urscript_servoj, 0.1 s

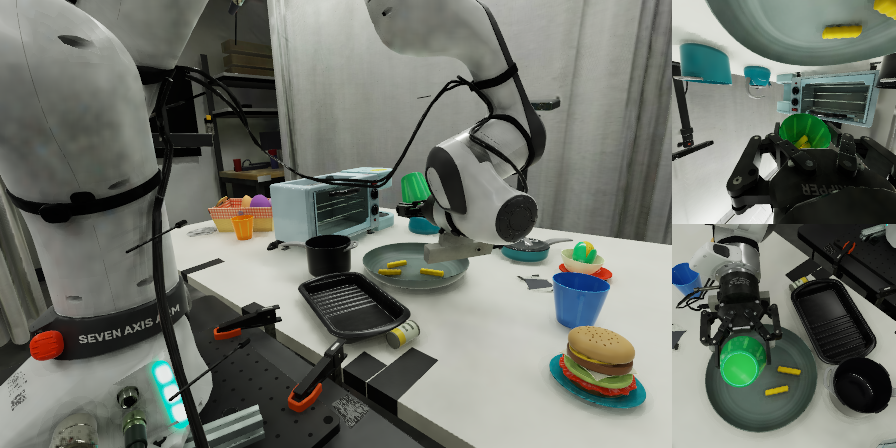R joints -17 34 -3 -122 102 102 -158, 623 30 165, 57 81 -13, -82 57 -3, 79. Camera -58 -390 337, 67 70 -26, 71 -70 -6
servoj([-0.2914, 0.5945, -0.0527, -2.1331, 1.7884, 1.7739, -2.7585])
rq_move(26)

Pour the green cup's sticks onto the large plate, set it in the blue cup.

servoj([-0.2834, 0.5626, -0.0555, -2.1719, 1.7997, 1.7637, -2.7580])
rq_move(144)
